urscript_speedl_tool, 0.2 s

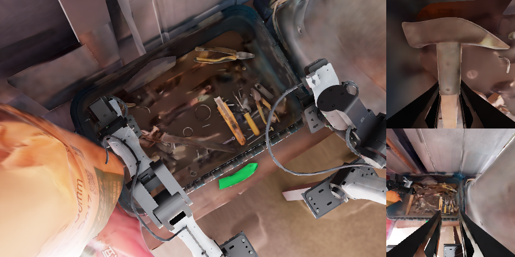R 232 1051 242, -37 71 60, 85 0 52, 35. L -209 1487 214, -7 99 13, 88 0 47, 32. Camera 2222, 0 99 15, 100 0 0

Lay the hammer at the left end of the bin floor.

speedl(in_tool([0.000, 0.000, 0.000, 0.00, 0.00, 0.00]), a=5) # right
rq_move(165) # right
speedl(in_tool([0.001, 0.001, 0.004, -0.02, 0.00, 0.01]), a=5) # left
rq_move(137) # left
